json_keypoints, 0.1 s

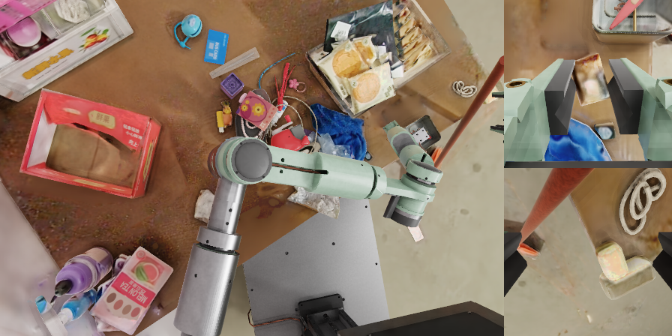R 396 -453 79, 27 -1 -96, 96 -2 27, 75. L 369 -165 94, 21 -38 -90, -91 -41 -4, 23. Camera 352 299 960, 1 -10 -100, -17 -98 9
{"right": {"points": [364.0, -452.0, 194.6, 350.2, -452.2, 66.2, 442.1, -453.9, 91.7]}, "left": {"points": [344.4, -119.4, 202.8, 350.0, -173.4, 93.6, 388.8, -155.8, 95.3]}}

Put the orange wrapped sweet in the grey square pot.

{"right": {"points": [363.9, -451.8, 194.6, 350.1, -452.1, 66.2, 442.0, -453.9, 91.8]}, "left": {"points": [343.6, -145.8, 209.2, 354.3, -209.1, 106.6, 383.6, -197.9, 107.5]}}
